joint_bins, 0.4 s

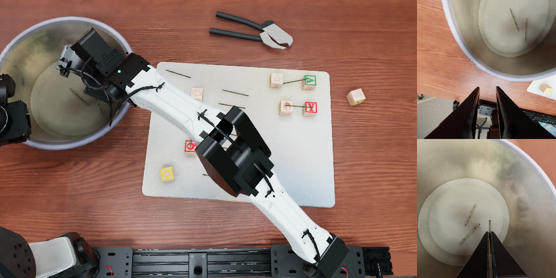R joints 51 148 131 -35 -2 -23, 419 246 85, 39 50 -77, 90 -36 23, 3. L joints 24 84 74 -76 -2 10, 241 359 181, 5 5 -100, 23 -97 -4, 27. Camera 16 -7 856, 31 -1 -95, -1 -100 1

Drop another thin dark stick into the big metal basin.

132 136 124 146 131 132 0 134 122 125 126 129 136 68
